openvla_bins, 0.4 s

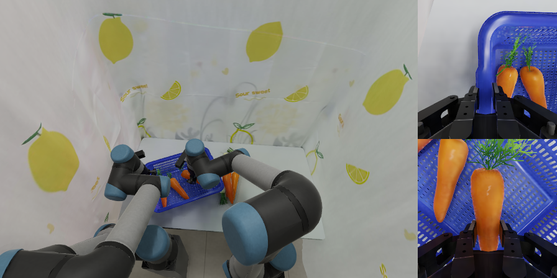R -63 194 1095, -3 57 82, 44 -73 52, 30. L -290 205 1054, 11 53 84, 93 -34 9, 17. Camera 1089, 2 -57 -82

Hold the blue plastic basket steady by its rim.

129 127 127 129 128 129 0 128 128 128 128 128 128 0
